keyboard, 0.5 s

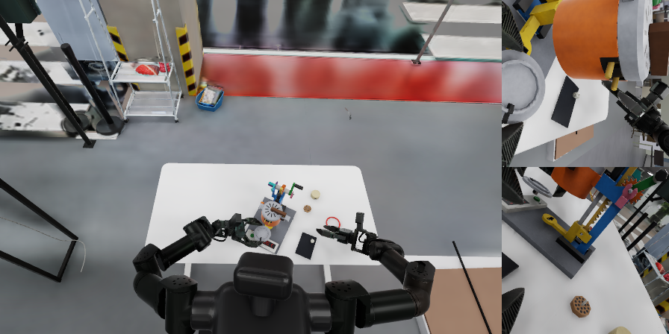R 352 1304 531, -80 37 46, 57 70 43, 96. L 95 1321 500, 92 39 5, 7 -5 -100, 84. Camera 1399, 2 83 56, 100 -2 0

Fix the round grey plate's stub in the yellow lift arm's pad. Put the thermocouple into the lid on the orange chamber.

R> d42 f20 w14 i7 e2 l10 L> d31 f19 w47 i2 e10 j6 x41
